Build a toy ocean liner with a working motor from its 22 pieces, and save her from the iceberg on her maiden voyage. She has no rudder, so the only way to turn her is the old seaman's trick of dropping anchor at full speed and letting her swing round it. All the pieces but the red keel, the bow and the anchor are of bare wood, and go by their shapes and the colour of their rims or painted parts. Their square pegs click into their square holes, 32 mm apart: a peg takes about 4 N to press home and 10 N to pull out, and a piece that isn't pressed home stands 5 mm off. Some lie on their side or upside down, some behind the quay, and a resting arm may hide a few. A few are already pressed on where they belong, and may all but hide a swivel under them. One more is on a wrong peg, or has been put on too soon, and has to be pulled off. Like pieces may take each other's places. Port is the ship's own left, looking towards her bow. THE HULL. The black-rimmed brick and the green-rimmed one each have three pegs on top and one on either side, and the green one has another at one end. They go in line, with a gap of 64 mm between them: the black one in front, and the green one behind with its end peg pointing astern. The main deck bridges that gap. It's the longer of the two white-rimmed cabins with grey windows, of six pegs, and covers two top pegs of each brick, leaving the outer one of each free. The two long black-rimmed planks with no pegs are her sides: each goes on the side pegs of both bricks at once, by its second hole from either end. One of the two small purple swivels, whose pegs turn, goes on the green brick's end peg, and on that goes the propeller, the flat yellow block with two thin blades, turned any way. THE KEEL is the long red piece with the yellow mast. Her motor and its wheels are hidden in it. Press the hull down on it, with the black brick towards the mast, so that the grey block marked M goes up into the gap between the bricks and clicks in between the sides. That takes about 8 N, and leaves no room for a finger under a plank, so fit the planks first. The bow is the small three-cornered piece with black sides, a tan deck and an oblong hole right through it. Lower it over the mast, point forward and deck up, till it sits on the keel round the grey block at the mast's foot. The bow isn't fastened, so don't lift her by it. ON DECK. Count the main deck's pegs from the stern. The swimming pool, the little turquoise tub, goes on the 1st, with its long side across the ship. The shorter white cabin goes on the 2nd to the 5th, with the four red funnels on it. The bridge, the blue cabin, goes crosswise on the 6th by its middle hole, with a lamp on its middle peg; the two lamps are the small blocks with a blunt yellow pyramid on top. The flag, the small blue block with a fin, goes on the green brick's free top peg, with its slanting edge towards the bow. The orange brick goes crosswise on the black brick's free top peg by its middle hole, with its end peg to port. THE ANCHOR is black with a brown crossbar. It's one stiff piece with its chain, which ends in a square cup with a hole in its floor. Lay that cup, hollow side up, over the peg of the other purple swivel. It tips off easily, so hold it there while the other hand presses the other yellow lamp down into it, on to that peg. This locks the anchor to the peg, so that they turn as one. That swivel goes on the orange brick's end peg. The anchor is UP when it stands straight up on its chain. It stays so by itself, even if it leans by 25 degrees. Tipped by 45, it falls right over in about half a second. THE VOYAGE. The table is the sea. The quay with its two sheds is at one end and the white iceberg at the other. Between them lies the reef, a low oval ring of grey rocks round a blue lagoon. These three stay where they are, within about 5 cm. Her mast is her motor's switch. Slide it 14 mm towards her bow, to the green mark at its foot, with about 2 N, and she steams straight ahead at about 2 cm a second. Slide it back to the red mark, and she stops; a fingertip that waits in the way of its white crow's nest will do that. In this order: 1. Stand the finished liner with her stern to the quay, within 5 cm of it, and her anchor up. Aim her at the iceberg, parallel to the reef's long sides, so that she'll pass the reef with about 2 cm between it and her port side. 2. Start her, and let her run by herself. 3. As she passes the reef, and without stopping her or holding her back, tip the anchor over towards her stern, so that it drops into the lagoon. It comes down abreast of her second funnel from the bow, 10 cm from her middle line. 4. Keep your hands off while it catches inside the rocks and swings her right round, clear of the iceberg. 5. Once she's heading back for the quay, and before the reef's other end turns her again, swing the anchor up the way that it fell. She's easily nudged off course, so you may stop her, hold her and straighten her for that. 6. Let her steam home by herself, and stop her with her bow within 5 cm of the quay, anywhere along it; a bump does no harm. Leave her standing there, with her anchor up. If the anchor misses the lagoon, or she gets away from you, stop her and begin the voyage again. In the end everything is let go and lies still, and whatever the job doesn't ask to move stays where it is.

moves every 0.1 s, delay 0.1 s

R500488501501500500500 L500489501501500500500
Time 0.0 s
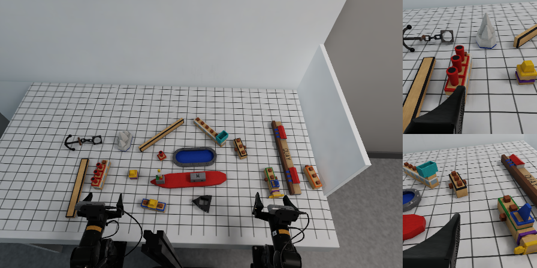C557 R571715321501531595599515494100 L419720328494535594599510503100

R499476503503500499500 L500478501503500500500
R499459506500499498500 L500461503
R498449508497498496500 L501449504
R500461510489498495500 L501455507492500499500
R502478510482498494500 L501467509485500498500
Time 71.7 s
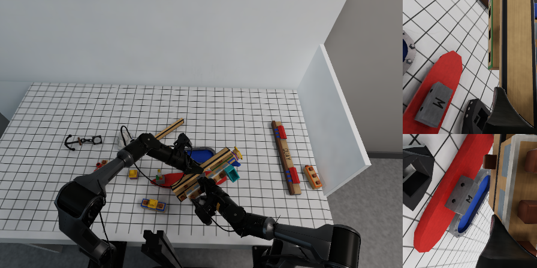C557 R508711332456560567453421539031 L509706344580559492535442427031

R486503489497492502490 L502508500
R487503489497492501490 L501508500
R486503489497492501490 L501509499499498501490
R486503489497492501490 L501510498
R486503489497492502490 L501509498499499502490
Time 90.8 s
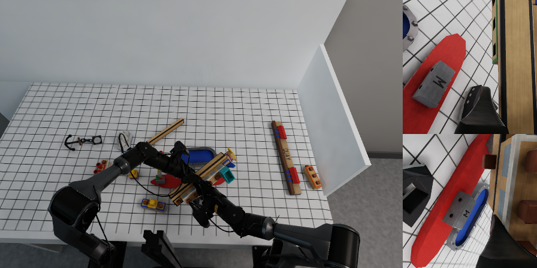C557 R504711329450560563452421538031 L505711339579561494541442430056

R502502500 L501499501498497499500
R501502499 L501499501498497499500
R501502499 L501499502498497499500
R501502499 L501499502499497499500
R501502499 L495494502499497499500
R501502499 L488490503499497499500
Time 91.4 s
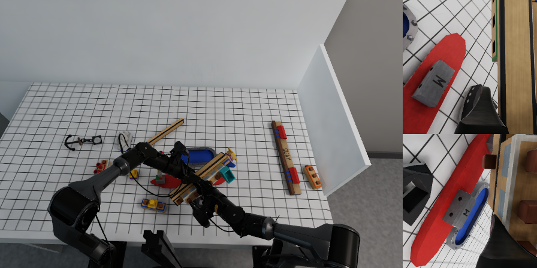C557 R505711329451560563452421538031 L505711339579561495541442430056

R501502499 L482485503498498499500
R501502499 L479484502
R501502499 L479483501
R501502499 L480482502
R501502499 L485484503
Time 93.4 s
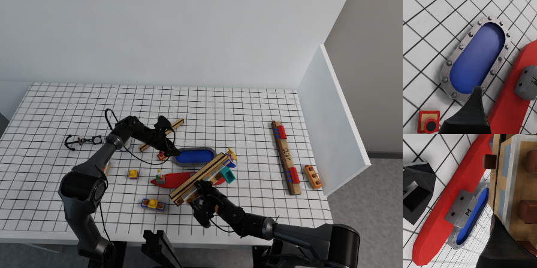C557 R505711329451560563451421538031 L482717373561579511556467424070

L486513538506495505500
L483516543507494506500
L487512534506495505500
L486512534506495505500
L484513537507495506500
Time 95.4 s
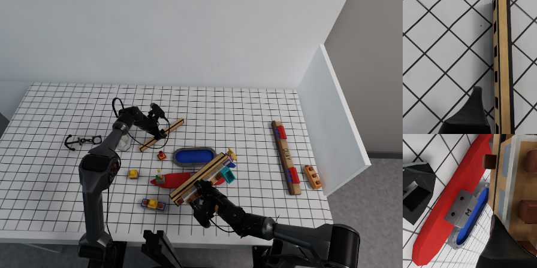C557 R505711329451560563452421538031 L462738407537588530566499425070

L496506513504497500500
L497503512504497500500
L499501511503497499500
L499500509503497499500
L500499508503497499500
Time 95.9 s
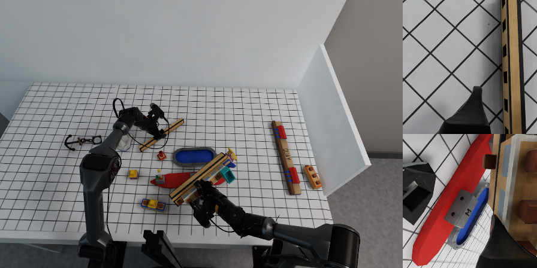C557 R505711329451560563452421538031 L461739408536588531566500425070

L500499508503497499500
L500499508502498499500
L500499507502498499500
L500499507502498499500
L500499506502498499500
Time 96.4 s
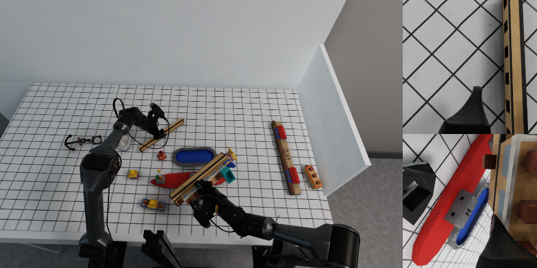C557 R505711329451560563452421538031 L461739408535588532566501425070

L500499506502498498500
L500499506502497498500
L501499506502497498500
L501499506502497498500
L501499506502497498500
L501499506502497498500
L502499506502497498500
L501499506502497498500
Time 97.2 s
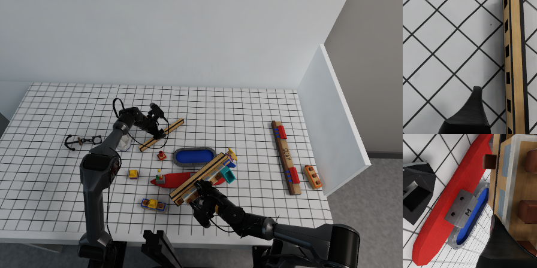C557 R505711329451560563452421538031 L461739409535588533566502425070

L501500505501498498500
L502500504
L502500504
L502500504
L502500504
L502499504
L502499504
L502499504
L501498504
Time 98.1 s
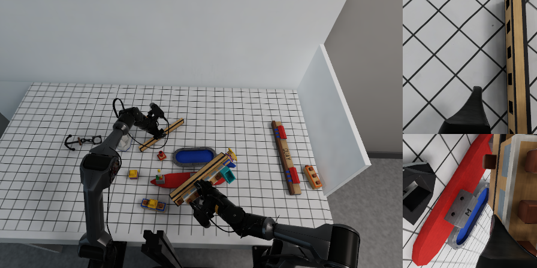C557 R505711329451560563452421538031 L461740409535588533566501425070

L501498504
L499503506501497499500
L497508509502497499500
L495509511502497499500
L493508512502497499500
L492503512
L493497513
L496495511
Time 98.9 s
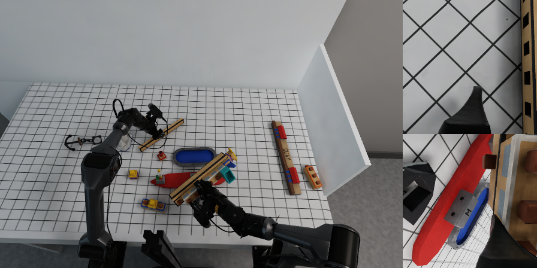C557 R505711329451560563452421538031 L458743413534587535568502427070

L497495508
L497497506
L497498505
L496498505
L496498506
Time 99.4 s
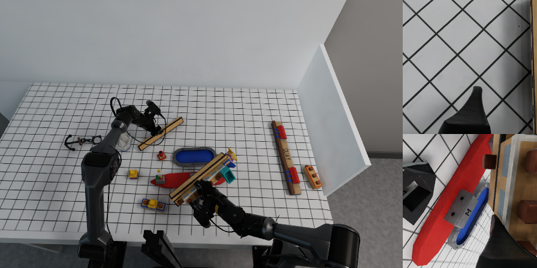C557 R505711329451560563452421538031 L456742416535587536568503427070

L496498505
L498499503
hold
hold
hold
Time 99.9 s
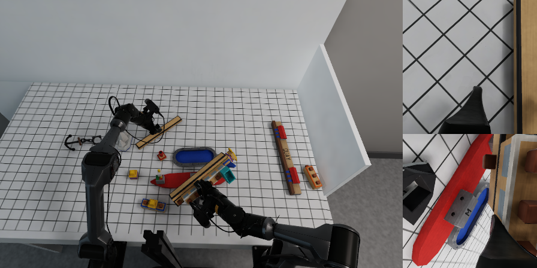C557 R505711329451560563452421538031 L455741417535587536568502427070

hold
hold
hold
L501497494500500500486
L501495490500500500486
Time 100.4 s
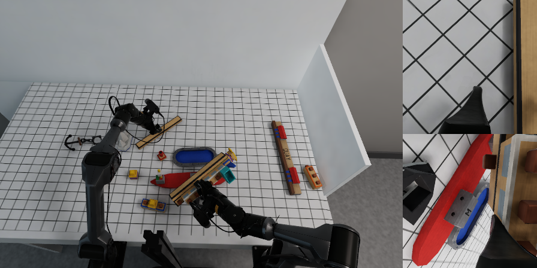C557 R505711329451560563452421538031 L455741417535587535568502427064

L501494487500500500493
L501492490
L500492493
L501494494503500500500
L502496494503500501500
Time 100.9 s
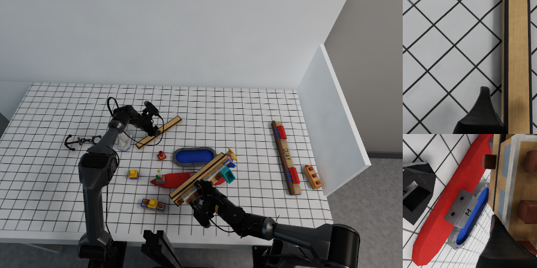C557 R505711329451560563452421538031 L455740412535587534568501427057

L502498494503500501500
L502498496
L503497498
L503497500
L503496501
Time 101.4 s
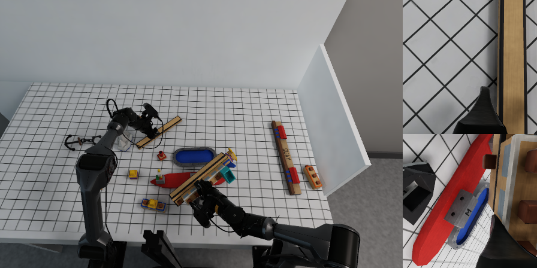C557 R505711329451560563452421538031 L454740410534587534568502427057

L503496501
L503496501
L503497501
L503496501
L503497501
L502498500
L502498500
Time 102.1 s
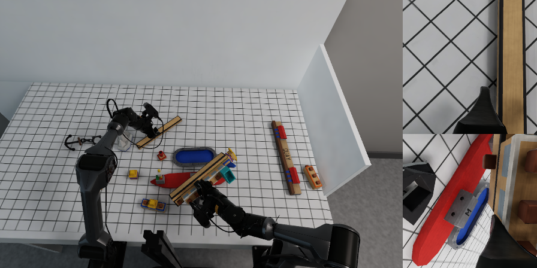C557 R505711329451560563452421538031 L454740410534587535568502427057

L502498500
L502498500
L502498501
L502499501
hold
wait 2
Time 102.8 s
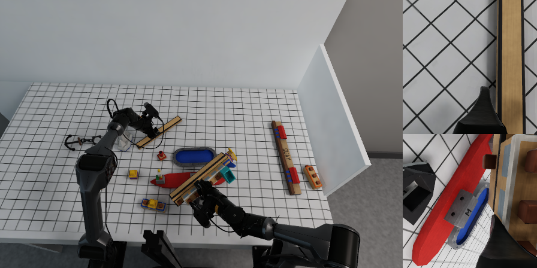C557 R505711329451560563452421538031 L455740410534587536568503427057

R501495502497503501490
R503491503495506503490
R505490504491510505490
R507493505488514508490
R508497505486516509490
R508500503484516509490
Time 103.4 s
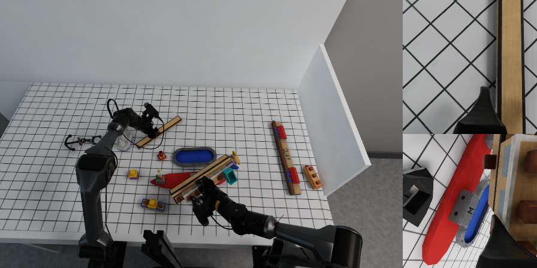C557 R507710330454564561464423553031 L455740410534587536568503427057

R506501501484515510490
R504502500484515511490
R503502499484515511490
R501501499484515512490
R499501498483515512490
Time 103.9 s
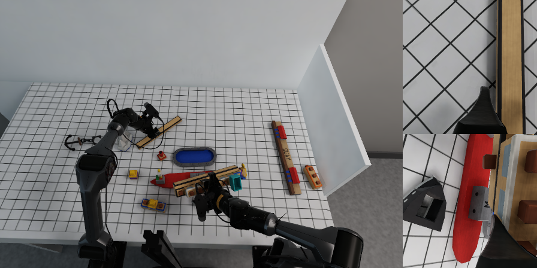C557 R510711330459571557488434574031 L455740410534587536568503427057

R498502498483515512490
R497502497484514513490 L504506502
R496503497484514513490 L507513504
R494502497484514513490 L508517506
R492501497484515514490 L508520507
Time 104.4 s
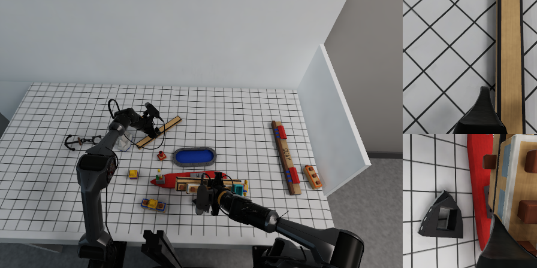C557 R511713328458576550514451586031 L457741411534587536568504427057

R491500497484515514490 L506518507
R491501498483515514490 L505514508
R491500498483515514490 L502508506
R490500499483515514490 L501504505
R489499499484515514490 L500502504501499500462
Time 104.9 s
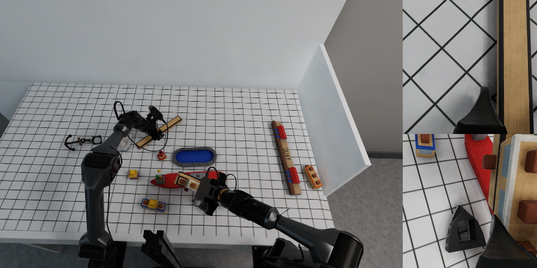C557 R510713327454578543540475588031 L458746412534587536568503426057

R488498500484515514490 L500502503501499500462
R488497501485516515490 L500502503500500500477
R488496501484516515490 L500502501500500500489
R487495502484516516490 L500493501499500500489
R486494503485516516490 L500483501499500499489
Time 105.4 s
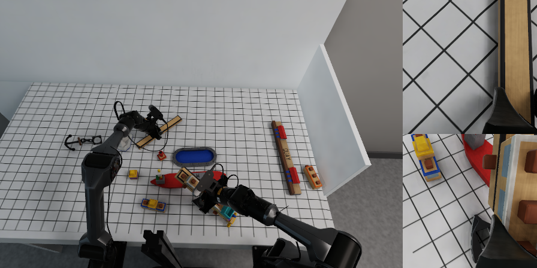C557 R507713326449578537559500580031 L459746412534587537568504427031

R486493504485517516490 L503472498499499499490
R486492506485517516490 L504465495499498499490
R487491507487516515490 L509460489500496497490
R488491507488514514490 L513459484500495496490
R489491507489513513490 L516462480499494495490
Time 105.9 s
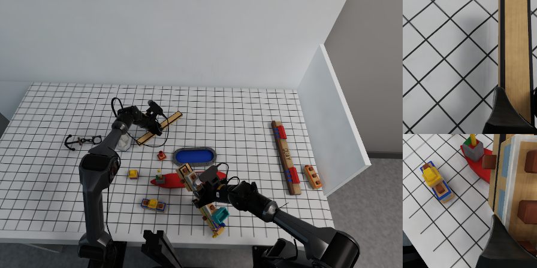C557 R505711326443575533572525565031 L462733411536585539571502429031

R489491508490512513490 L517466475498494495490
R489491509490512512490 L517469472497493494490
R489492509490512512490 L516469471497493494490
R491493508493510509490 L510479480498495496490
R492493508493510510490 L510479479498495496490
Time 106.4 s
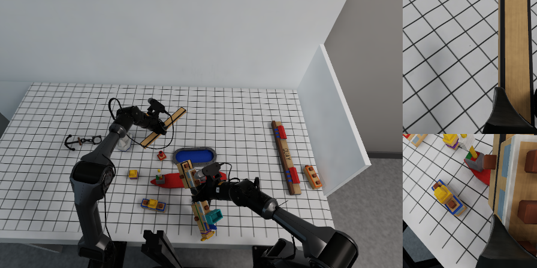C557 R502710327439572532575541552031 L468719401539582541576496435031

R491492510492511510490 L511478475497494495490
R490491511491512512490 L514474471497493493490
R492492510494510509490 L510479479498495495490
R492492510493510510490 L509481477498495495490
R492491512493511511490 L509480472497494494490
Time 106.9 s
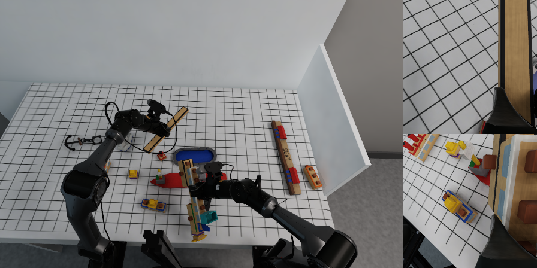C557 R501708327436570532576552540031 L472710392542580542580490441031

R491490513491513512490 L512477466497493492490
R492491512494510509490 L509481477498494494490
R493491513494510509490 L508482476498494493490
R493490514493511511490 L508483472498493493490
R493489515491513512490 L509480465497492492490
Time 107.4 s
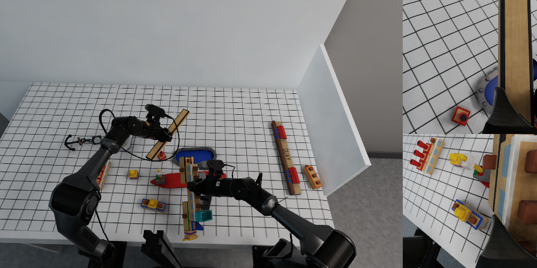C557 R499706329432566532573563527031 L476703379545579542583481448031

R494491513494511510490 L507484476499494493490
R494491513494511509490 L505485476499494493490
R494491514493511510490 L505486472498494492490
R495491515491513511490 L507484465497492491490
R495492514493510510490 L505486475498494493490
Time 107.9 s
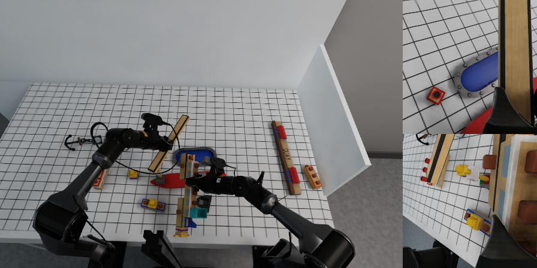C557 R498704332429562534569572513031 L478696366549575543584471455031

R496493513494510509490 L504489474498494492490
R496493513494509508490 L502491470497493492490
R496493513494509508490 L503490462496492490490
R497495512495508507490 L503491474497494492490
R497496511496508506490 L501494473497494492490
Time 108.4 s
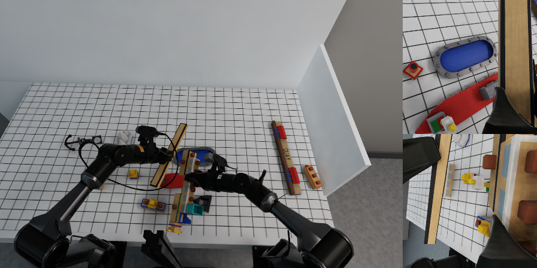C557 R497703334427558536563577503031 L479692352554572544584459464031

R497497510497507506490 L500497471497494492490
R498498510497506505490 L501498468496494491490
R498500509497505504490 L501498476497495492490
R499501507497505503490 L503502483498495493490
R499501506498504502490 L505505487499496495490
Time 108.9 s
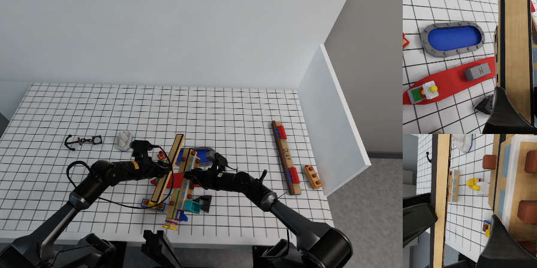C557 R496702335426556538560580499031 L479692340558569544582450471031

R500501506498504502490 L505506490499497495490
R499501505498503502490 L503505493499497497490
R499501505498503502490 L502504496500498498490
R499501505498503502490 L504504499
R500501505498503502490 L504505502
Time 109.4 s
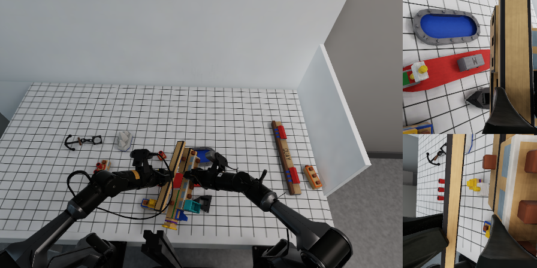C557 R496702335426556538560580499031 L481694335560567543580445475031

R500501505498503502490 L504505503
R500501504498503501490 L504506504
R500501504 L503505505
R500501504 L501504505
R499501503 L500503505
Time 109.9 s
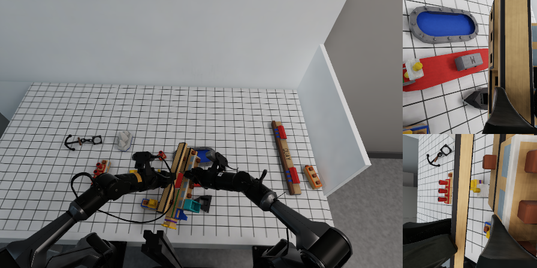C557 R497702336426556538559580498031 L483696335561566544579444475031

R499500503 L500503505
R499500503 L500503505
R499500503 L500502505
R499500503 L500503504
R499500503 L500503504
R499500503 L500503505
R499500503 L500502505
R499500503 L500502505
R499500503 L500502505
R499499502 L500502505
R499499501 L500502505
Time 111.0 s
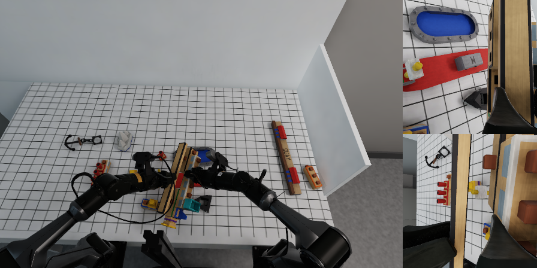C557 R497703336427556539560580496031 L483696335561566544579444475031

R499498501 L500501504
R499498501 L500499503
R499498501 L500498502
R499498500 L500498501
R499498500 L500498501
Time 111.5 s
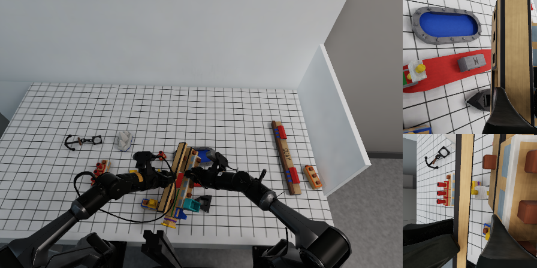C557 R497703336427556539559580496031 L483697336560567544580446475031

R499498501 L500498501
R499498501 L500498501
R499498500 L500498501
R499498500 L500498501
R499498500 L500498501
R499498501 L500498501
R499498501 L502500499501500498490
R499498501 L504501498501500497490
R499498500 L505503498
R499498500 L505505496
R499498500 L504506496
R499498501 L504507497
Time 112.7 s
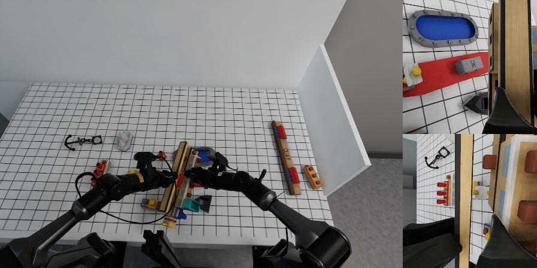C557 R497703336427556539559580496031 L484697336561565546579444474031

R499498501 L504508497
L504508497
L503510496
L502511495497500501490
L501512495497500502490
